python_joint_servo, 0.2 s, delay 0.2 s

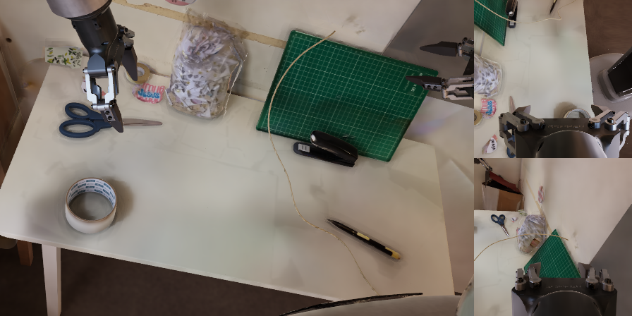R joints -80 -14 23 94 65 7 -38, 517 -382 290, 60 58 -55, 78 -57 25, 64. L joints -40 -51 91 -83 -48 17 68, 472 90 219, -18 -37 -91, -96 28 8, 102. Camera 7 191 846, 48 -32 -81, -18 -95 27
right.servo_j([-1.404, -0.236, 0.401, 1.646, 1.143, 0.121, -0.669])
right.gripper.move(0.064)
left.servo_j([-0.704, -0.896, 1.589, -1.456, -0.840, 0.292, 1.193])
left.gripper.move(0.102)

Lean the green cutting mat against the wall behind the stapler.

right.servo_j([-1.184, -0.289, 0.181, 1.718, 1.184, 0.135, -0.661])
right.gripper.move(0.080)
